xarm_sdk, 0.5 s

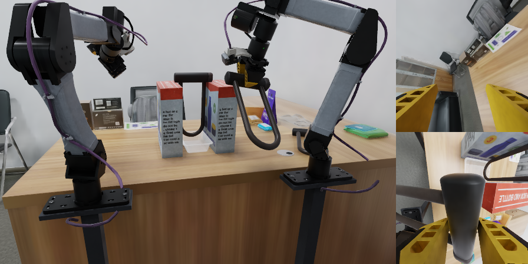R 175 -148 293, 35 18 -92, 93 5 37, 41. L 375 307 347, 90 28 -33, -11 -59 -80, 76. Camera -604 174 372, 93 -20 -30, -21 -98 0
right.set_servo_cartesian([175.0, -147.5, 293.0, 158.1, -8.8, 96.5])
right.set_gripper_position(372)
left.set_servo_cartesian([375.3, 307.4, 347.1, -112.6, -30.2, -61.0])
left.set_gripper_position(696)

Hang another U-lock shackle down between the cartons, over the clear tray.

right.set_servo_cartesian([197.6, -105.6, 321.4, 149.7, -10.9, 99.8])
right.set_gripper_position(275)
left.set_servo_cartesian([375.5, 307.4, 347.2, -112.6, -30.2, -60.9])
left.set_gripper_position(697)
